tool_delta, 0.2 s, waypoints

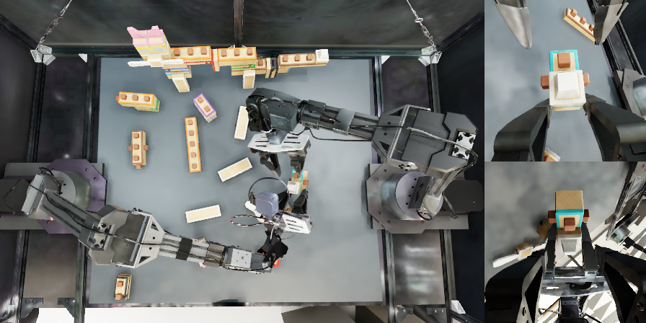R 131 737 55, 41 67 -61, 78 -60 -14, 50. L 162 787 7, 48 44 76, 78 -62 -13, 31. Camera 850, 2 99 11, 100 -2 0

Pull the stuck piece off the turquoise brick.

R499501502502500499499 L500500500500500500469
